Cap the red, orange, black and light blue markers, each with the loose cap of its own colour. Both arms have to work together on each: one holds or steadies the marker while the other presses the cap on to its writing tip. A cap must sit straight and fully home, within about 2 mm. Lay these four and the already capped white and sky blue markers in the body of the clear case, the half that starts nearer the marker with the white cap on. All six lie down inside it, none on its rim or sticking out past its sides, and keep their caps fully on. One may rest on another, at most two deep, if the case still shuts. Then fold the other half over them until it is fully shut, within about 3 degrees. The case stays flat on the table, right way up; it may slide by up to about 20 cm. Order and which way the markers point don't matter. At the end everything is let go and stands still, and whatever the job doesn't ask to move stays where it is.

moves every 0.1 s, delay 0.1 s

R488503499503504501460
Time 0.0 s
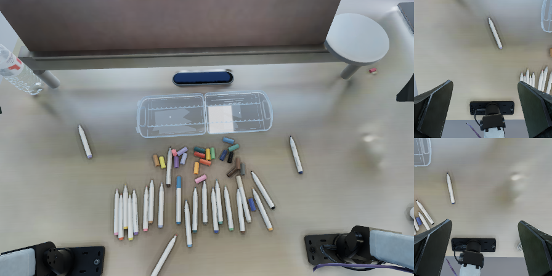C569 R600587304498588548600499506087 L399587294498587550600499505087

R477505497506507502460
R461511492507509503460
R453509490509511504476
R446514488508511504483
R442521489506511505495
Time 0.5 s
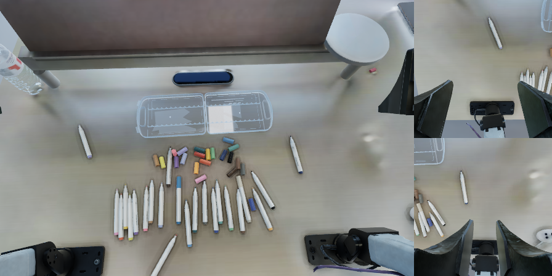C569 R583595299495587549600503504026 L399587294498587550600499505087

R438527489505510505500
R438528490505511505500
R437526490506511506500
R436524490506511507500
R436525490506510506500
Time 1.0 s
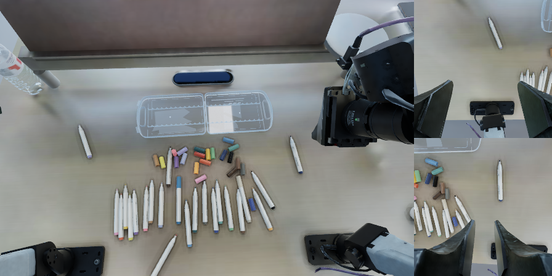C569 R555609290491587548600507506025 L399587294498587550600499505087

R434529491504509505500
R434533490503508504500
R434534488503508504500
R435533487503507504500
R435532486503507503500
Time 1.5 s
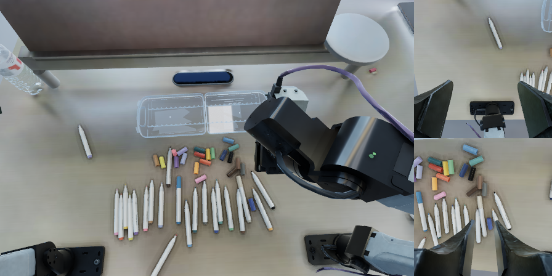C569 R526623281488587548599510507025 L399587294498587550600499505087

R436532486503506503500
R434529487504506504500
R432523488505505505500
R431522488505505505500
R434521488505504504500
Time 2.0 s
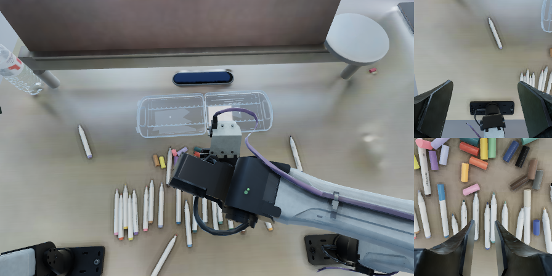C569 R501639272489588547599509507025 L399587294498587550600499505087

R438522488505504503500
R451522491504503501500
R463521493504502500500
R482519498503502497500
R493516502503502496500
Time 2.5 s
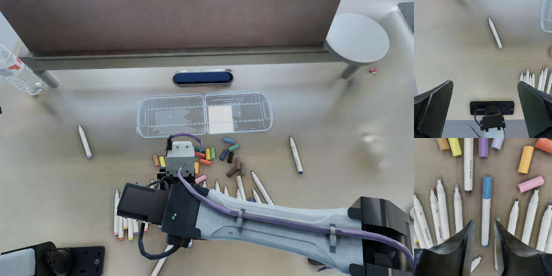C569 R482651266488587548599510507025 L399587294498587550600499505087

R498508504503502497500
R500503504503502498500
R499500504503502499500
R499499504503502499500
R499499504503502499500
R500499504503502498500
